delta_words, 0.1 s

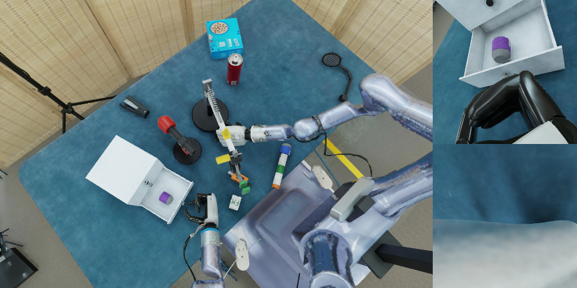R 48 896 344, 3 88 47, -92 21 -34, 73, tips -29 82 128, -42 139 141, -31 76 72, -48 78 65, -63 79 55. L -99 883 42, -80 59 7, 43 50 75, 23, tips 9 95 112, 30 114 138, 29 79 84, 44 75 72, 59 76 62. Camera 920, 0 96 30, 100 0 0

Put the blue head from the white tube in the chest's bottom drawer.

R left 4 up 2 away 16 tipaway 1 cw 1 open 7t500500500i500499500 L right 0 open 5t500500499i500499500m500500500
